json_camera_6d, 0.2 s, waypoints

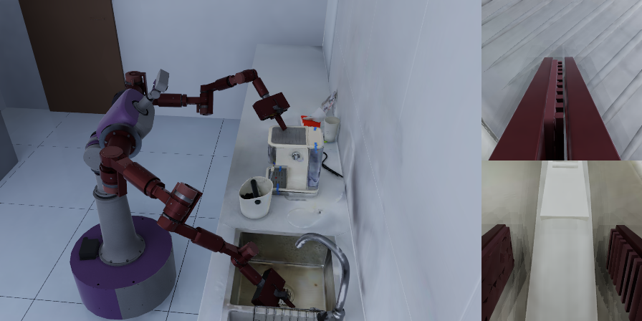R 190 589 1659, 69 71 14, -37 52 -77, 44. L 201 -156 1983, 49 86 -14, -78 36 -51, 0. Base. Camera 1286, 0 -83 -56
{"right": {"position": [0.190, 0.589, 1.659], "rotation": [0.620, -0.483, -0.619, -0.367, 0.519, -0.772], "gripper": 0.044}, "left": {"position": [0.201, -0.156, 1.983], "rotation": [0.392, -0.356, -0.848, -0.781, 0.359, -0.511], "gripper": 0.000}, "base": [0.000, 0.000, 0.000]}

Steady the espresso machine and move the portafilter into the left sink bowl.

{"right": {"position": [0.191, 0.589, 1.659], "rotation": [0.619, -0.485, -0.618, -0.365, 0.519, -0.773], "gripper": 0.044}, "left": {"position": [0.201, -0.156, 1.983], "rotation": [0.392, -0.356, -0.848, -0.781, 0.359, -0.511], "gripper": 0.000}, "base": [0.000, 0.000, 0.000]}
